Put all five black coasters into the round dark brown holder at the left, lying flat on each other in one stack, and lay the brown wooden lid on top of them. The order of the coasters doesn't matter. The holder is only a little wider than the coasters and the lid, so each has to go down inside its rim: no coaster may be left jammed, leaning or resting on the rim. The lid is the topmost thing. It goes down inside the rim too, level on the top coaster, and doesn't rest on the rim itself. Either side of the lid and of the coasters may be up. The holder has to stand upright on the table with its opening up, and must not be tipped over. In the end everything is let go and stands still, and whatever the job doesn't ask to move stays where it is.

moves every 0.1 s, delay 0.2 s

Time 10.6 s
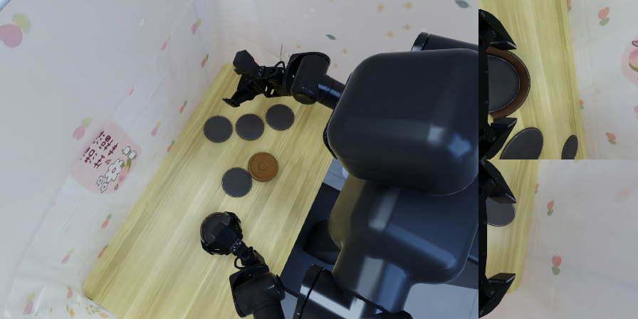C574 R485729382426562527533499594108e604689335 L474758271440561552566501576107e528673178

R484524485498497493500 L508497533495496493500
R483525485498496493500e480497517 L509496539495496491500
R483525486498496493491e479496520 L507498538494495491492
R485525488498496492491 L506500539495495492492
R484525486498496493493 L507502538495495492494
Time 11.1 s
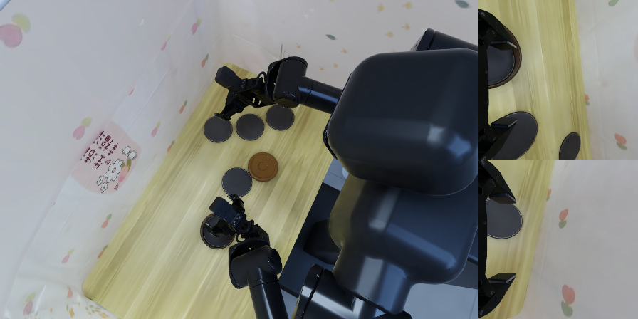C574 R478743374433572519527499596107e593689341 L479757285445573541560500580106e528679187

R484525485498497493504 L507506534494495491504
R485525486498497493505 L506507535495495491505e506516548
R485522487498497493500e473492513 L504507531495495492500e504512545
R489514492499498496500e482492515 L503505520497497494500
R492511498500498497500 L500507514498498497500
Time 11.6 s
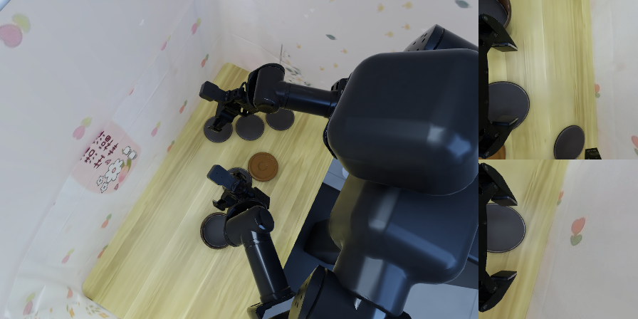C574 R471756367443581513521500598103e581687344 L484760303455585528553500585103e529688208

R494514496500498497500 L501510511497497497500
R494513494499498498500 L503510512498498496500
R495510495499499498500 L501508510499499497500e490500513
R496508497e491495508 L500506507499499498500e488499509
R495505497e492494510 L500505505498499499500
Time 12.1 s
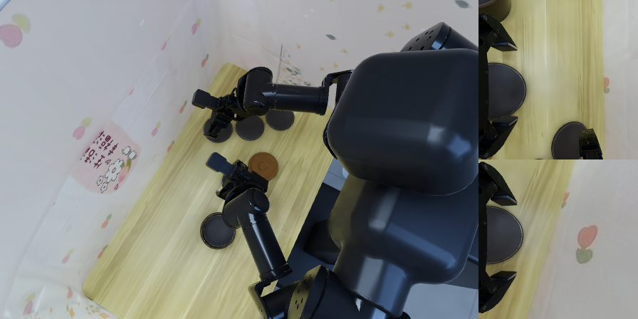C574 R468763364447584510518500598104e573685348 L485765310461589523549499587104e529690220

R498506500501499498500 L501504505
R498506499 L501504506499499498500
R496505497 L501504505e490498507
R497505497500499499500 L500504505499499499500e488498505
R498503498e495495508 L499503502
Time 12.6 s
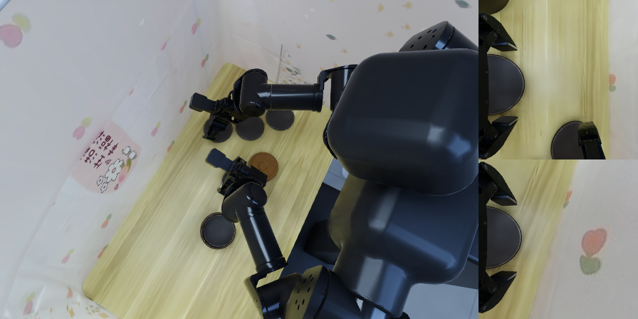C574 R466767363449585510518500598104e570683350 L486767313464591521548499588104e526690224

Re497496509
R500500503
hold
hold
R497507503 L496507500
